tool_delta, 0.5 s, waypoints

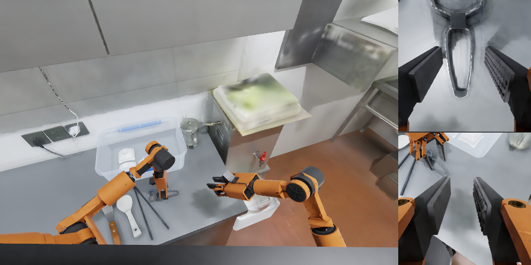R 51 649 353, -55 70 45, 63 0 78, 25. L -159 827 403, 0 100 0, -11 0 99, 48. Base. Camera 846, 0 73 69, 100 0 0

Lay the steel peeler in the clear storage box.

R500500500500500500501 L501501499500500500460 B500500500
